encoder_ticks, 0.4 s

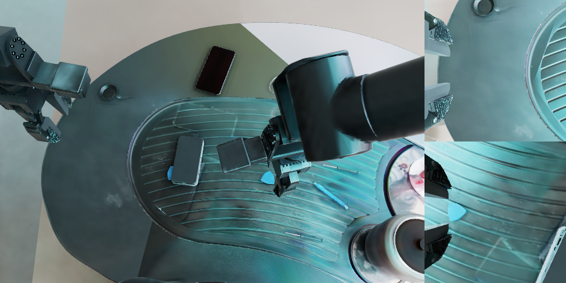R joints 49 -154 -37 -125 -75 41 19, 351 -155 25, 0 0 -100, 99 17 0, 37. L joints -127 48 -138 -103 31 27 -62, 478 287 95, 1 -1 -100, -97 23 -1, 39. Camera 156 -5 706, 38 -3 -92, -8 -100 0
2608,292,1624,627,1200,2516,2260,37,599,2597,481,876,2396,2350,1346,39

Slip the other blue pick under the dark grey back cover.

2621,284,1627,633,1219,2506,2265,36,599,2597,481,876,2396,2350,1346,40
